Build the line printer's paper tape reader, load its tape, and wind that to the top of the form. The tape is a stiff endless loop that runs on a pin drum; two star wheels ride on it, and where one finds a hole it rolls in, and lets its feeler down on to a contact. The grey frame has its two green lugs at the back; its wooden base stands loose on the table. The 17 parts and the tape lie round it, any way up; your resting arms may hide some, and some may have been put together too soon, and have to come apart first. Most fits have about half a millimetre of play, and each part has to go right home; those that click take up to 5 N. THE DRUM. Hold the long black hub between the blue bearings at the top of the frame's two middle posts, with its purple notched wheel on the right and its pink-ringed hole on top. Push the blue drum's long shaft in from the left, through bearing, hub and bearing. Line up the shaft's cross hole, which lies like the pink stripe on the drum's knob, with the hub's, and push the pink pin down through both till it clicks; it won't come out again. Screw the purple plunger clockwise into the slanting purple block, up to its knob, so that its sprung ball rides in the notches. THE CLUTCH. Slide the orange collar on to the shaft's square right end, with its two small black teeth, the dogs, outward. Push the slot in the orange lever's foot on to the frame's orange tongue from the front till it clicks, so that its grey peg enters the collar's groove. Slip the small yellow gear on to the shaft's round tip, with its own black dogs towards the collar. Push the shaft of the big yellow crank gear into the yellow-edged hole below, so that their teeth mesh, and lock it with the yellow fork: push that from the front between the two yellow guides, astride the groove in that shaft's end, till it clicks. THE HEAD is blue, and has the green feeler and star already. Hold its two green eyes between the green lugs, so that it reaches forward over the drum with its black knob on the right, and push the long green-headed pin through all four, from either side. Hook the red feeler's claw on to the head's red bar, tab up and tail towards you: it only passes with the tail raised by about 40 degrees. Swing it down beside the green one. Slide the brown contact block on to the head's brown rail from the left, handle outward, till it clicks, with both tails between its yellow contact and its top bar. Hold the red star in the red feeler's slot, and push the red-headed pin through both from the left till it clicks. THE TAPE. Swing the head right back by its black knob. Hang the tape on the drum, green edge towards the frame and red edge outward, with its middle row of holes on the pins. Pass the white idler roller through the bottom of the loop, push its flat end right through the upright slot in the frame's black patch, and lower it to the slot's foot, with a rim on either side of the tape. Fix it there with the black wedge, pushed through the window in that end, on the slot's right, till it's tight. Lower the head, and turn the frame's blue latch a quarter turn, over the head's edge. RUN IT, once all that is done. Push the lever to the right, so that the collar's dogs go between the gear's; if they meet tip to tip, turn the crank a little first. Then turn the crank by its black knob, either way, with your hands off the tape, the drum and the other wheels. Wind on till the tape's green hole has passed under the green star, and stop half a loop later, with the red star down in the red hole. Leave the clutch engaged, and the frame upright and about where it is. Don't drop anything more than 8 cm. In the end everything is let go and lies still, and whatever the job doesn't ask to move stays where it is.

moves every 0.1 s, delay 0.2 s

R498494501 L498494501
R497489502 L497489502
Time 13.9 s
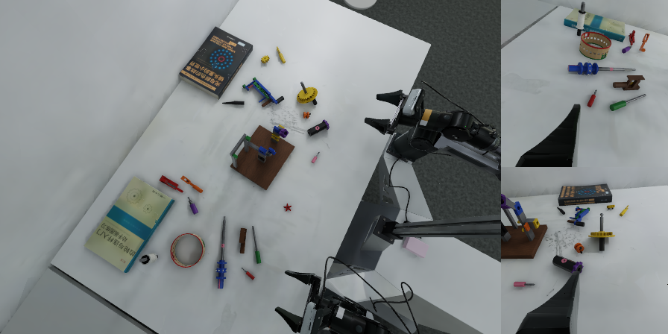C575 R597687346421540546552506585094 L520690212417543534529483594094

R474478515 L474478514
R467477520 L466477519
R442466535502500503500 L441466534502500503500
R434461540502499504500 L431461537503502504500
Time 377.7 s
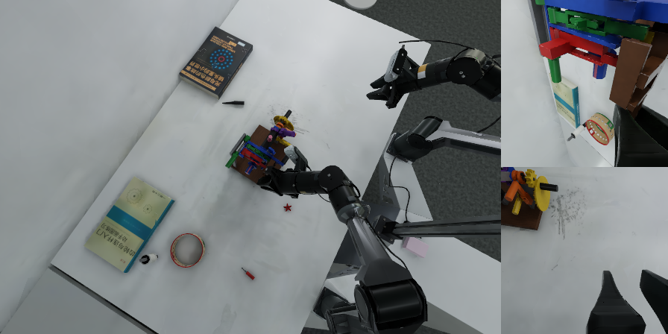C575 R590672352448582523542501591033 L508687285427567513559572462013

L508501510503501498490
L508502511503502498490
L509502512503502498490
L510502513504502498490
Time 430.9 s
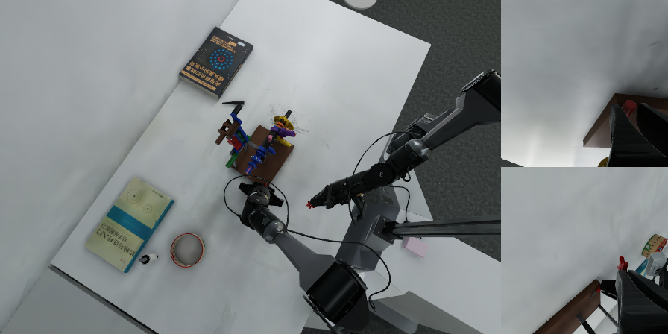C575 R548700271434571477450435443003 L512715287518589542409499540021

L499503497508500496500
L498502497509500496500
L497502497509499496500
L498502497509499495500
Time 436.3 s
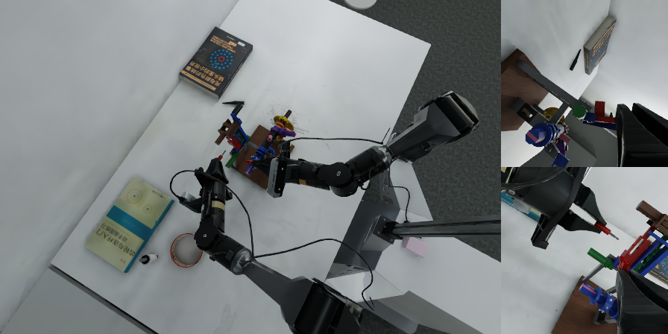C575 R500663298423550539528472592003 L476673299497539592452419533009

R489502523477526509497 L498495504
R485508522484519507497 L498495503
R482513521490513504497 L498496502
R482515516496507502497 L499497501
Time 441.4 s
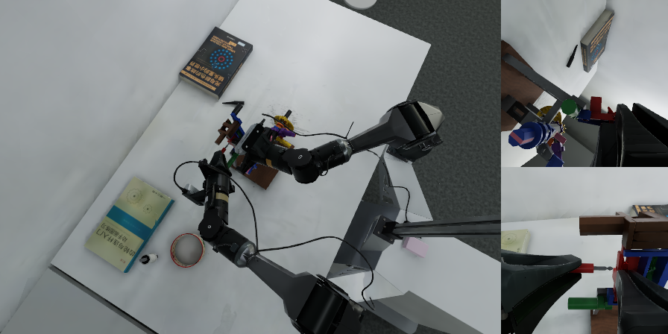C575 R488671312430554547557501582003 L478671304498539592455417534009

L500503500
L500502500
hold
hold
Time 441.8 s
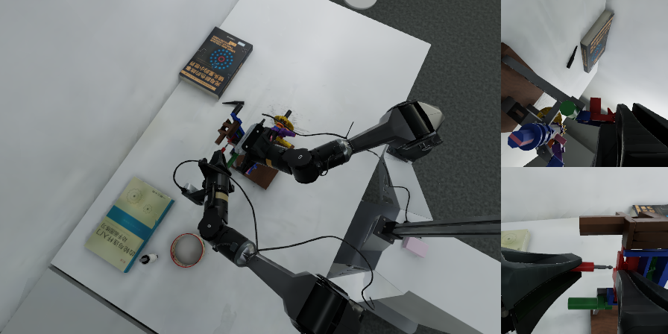C575 R488671312430554547557501582003 L478671304498539592455418534009

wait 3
R501499500 L501501501
L501502503
L501502503
L501501502
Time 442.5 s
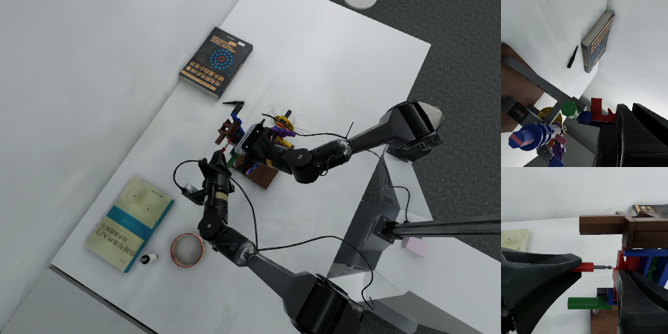C575 R488671312430554547557501582003 L478671304498540592455418534009

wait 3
R501498500
R501497500 L501498501
R500497500 L501498501
R500497500
R500498500
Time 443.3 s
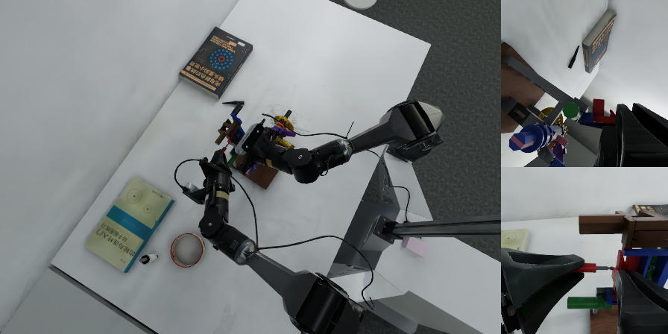C575 R488671312430554547556501583003 L479672305498540592455418535009

R500498500
R500498500
R500498500
R500498500
R500498500
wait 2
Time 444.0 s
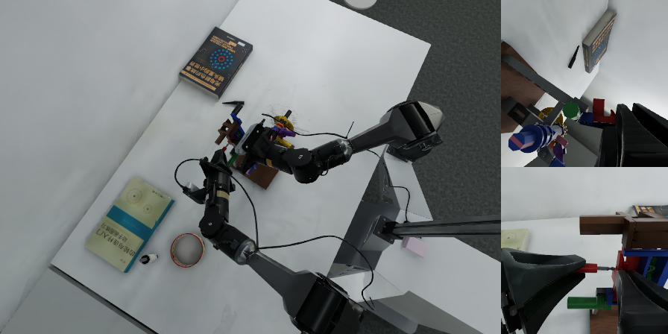C575 R488670312430553547556501583003 L479672305498540592455418535009

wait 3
L501499501
R501501499 L501499501
L502499502
L502499502
hold
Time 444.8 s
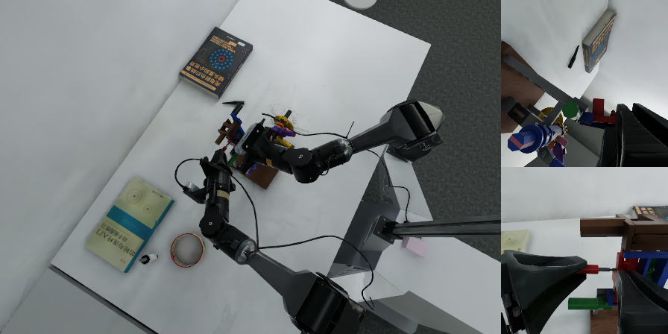C575 R488670312430553547556501583003 L479672305498540592455418535009

R500502501
R500502500
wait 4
R500502500
R501503500
R501503500
R500502500
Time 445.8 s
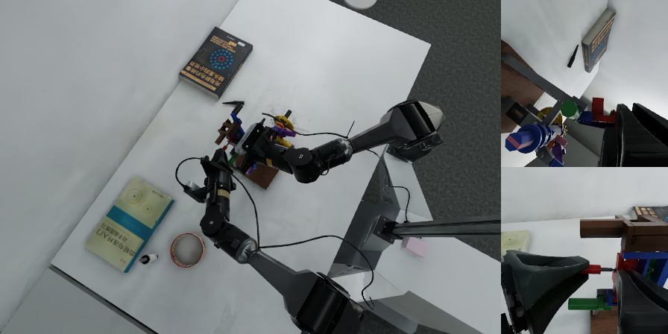C575 R488670312430553547556501583003 L479671306498540592455418535009

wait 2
L501501501
L501501502
L502501503
L502501503
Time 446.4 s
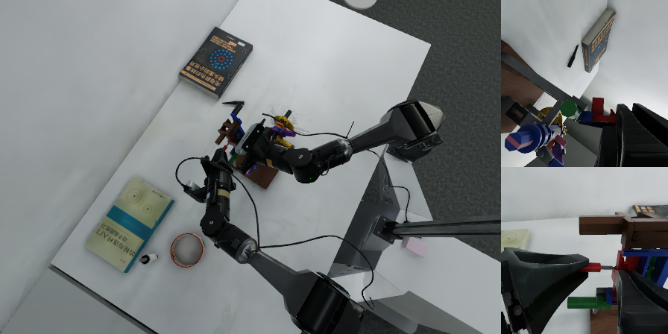C575 R488670312430554547556501583003 L479671306498540592455418535009

L502501503
L502501503
L502500503
L503500503
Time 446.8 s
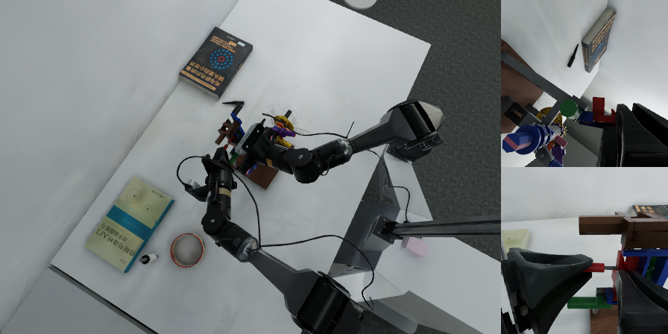C575 R488670312430554547557501582003 L480672307498540592455418535009

L502501502
L502501502
L502500502
L502501502
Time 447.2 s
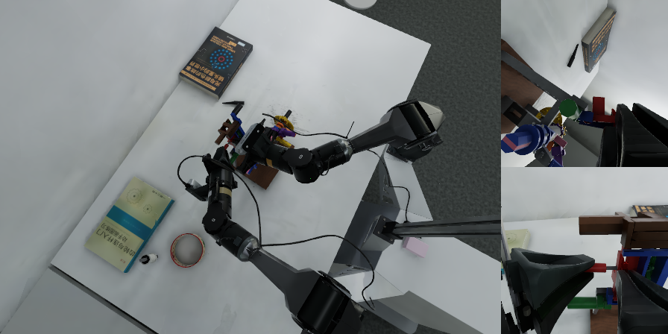C575 R488670312430554547556501583003 L480672307498540592455418535009

L502501502
L502500502
L501500502
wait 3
R500500500500500500514
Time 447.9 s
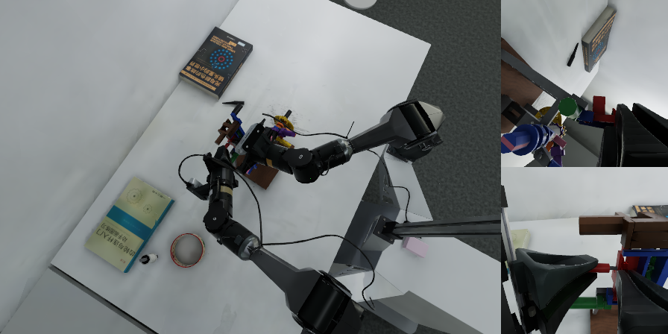C575 R488670312430554547556501583005 L481672308498540592455418535009

R500500500500500500508
R500500500500500500505
hold
hold
hold
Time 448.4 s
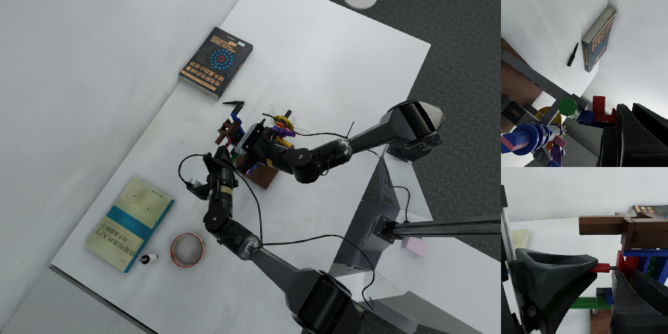C575 R488670312430554547556501583012 L481672308498540592455418535009

hold
R504498498
R507495496
R513491493
R517485488
R520482486
R521482486
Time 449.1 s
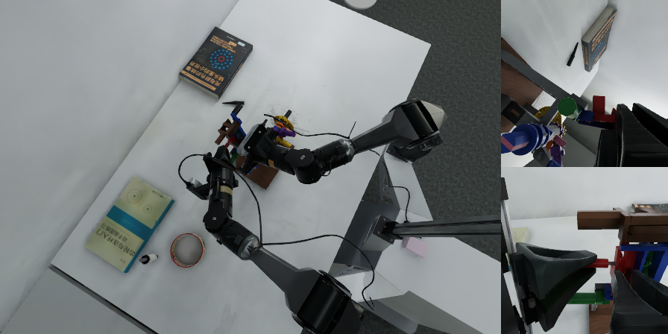C575 R492669310430554547556501583012 L481672308498540592455418535009

R515487491
R508492496
R504495500
R503497501
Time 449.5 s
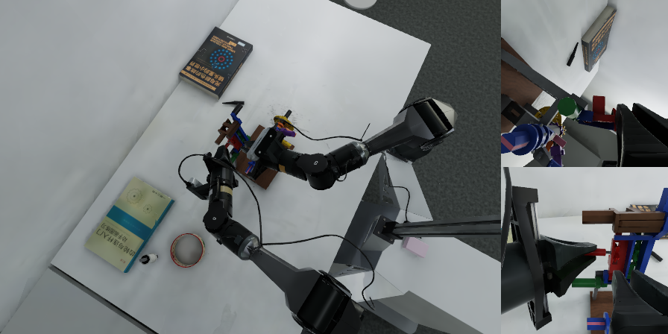C575 R495665307430554547556501583012 L481671308498540592455418535009

R502497501
R502496500
R502496500
R501497500
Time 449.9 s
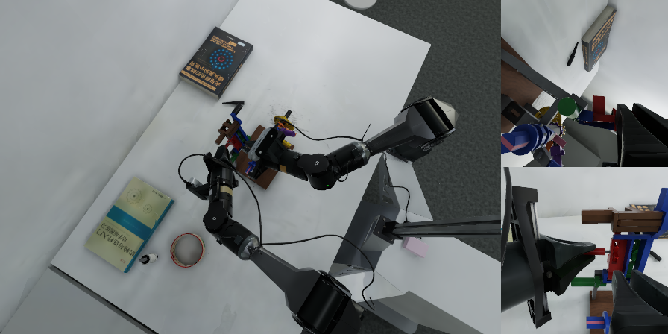C575 R496665307430554547556501583012 L481671308498540592455418535009

hold
hold
hold
hold
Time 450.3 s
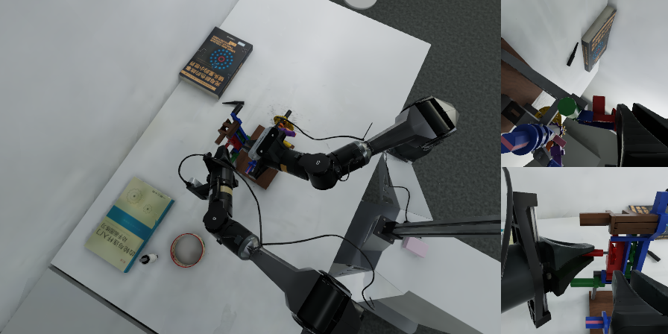C575 R496665307430553547557501582012 L481671308498540592455418535009

L501500501
L502501502
L502501502
L502501503
L503501504
L504501505
L503500505
L503501505
L504501506
L505501507
L506501508
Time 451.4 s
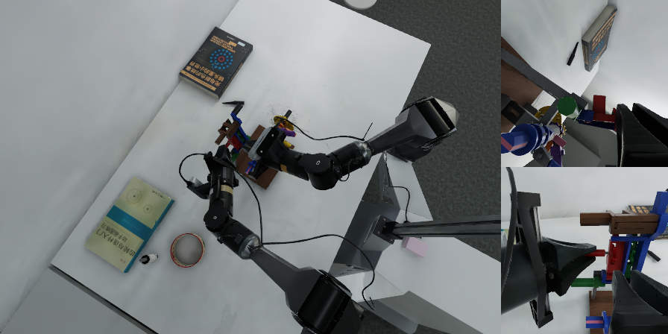C575 R496665307430553547557501582012 L481672308498540592455418535009

L506501508
L506501508
L505501507
L505501506
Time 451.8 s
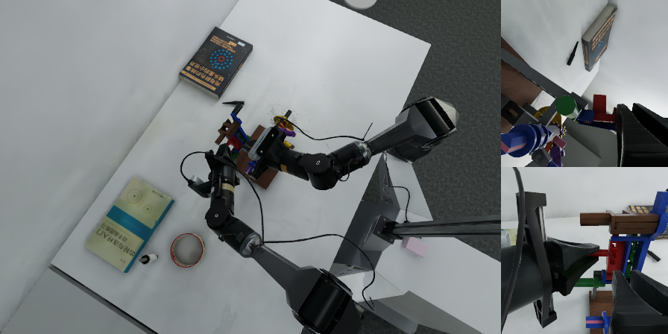C575 R496665307430553547557501582012 L482672309498540592455418535009

L505500506
L505501506
L505501506
L505501506
L504501506
L505501506
L505500506
L502500502
L500499499
L500499499500500500516
L500500500500500500516
L500499500500500500513
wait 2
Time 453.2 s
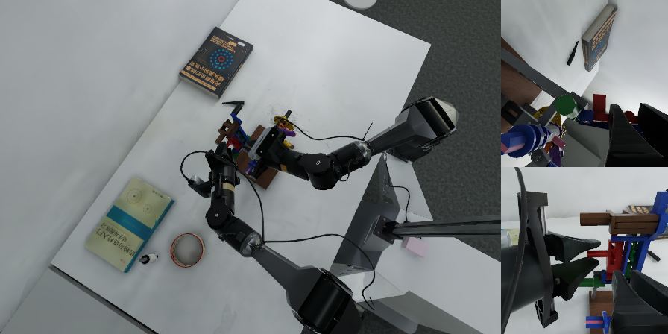C575 R496665307430553547557501582012 L482671310498540592455418535024

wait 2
L500499495
L501498491
L501496485
L501493480
L500492476
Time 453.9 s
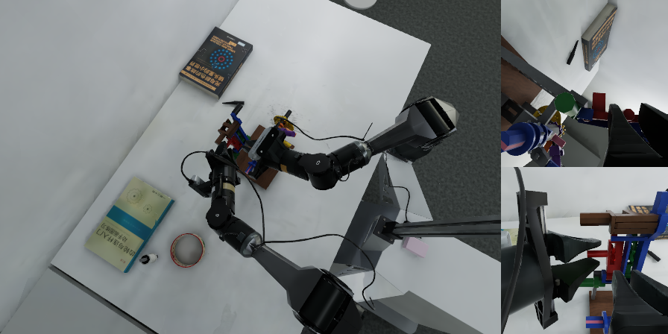C575 R496665307430553547557501582012 L483671308498540592454418535024

L500492474
L501493473498501502500
L501495471497502503500
L503508469491505508500
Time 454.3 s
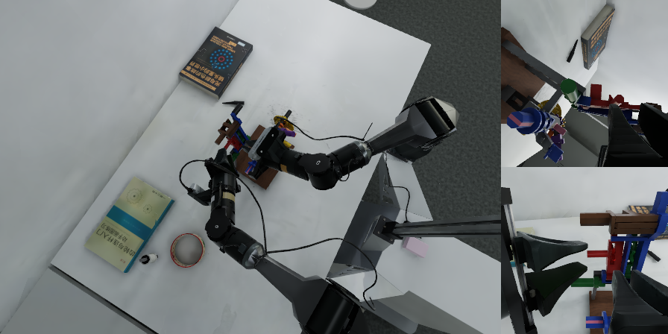C575 R496665307430553547557501582012 L482668302498540592454418534024

L505521467486507513500
L505535464479511519500
L504543461474514523500
L500546457471517526500
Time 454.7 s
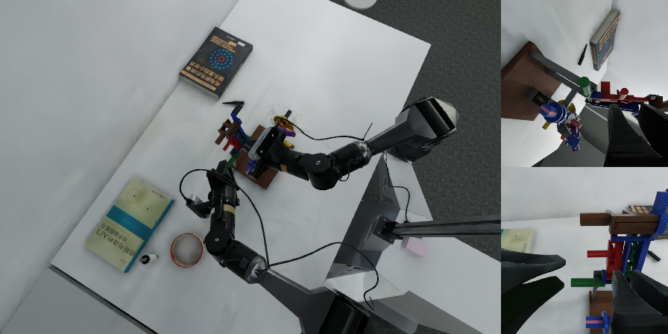C575 R496665307430553547557501582012 L484673291499553585470419551024

L497547454470519528500
L493544452470520528500
L490541450470521528500
L489535451471523527500
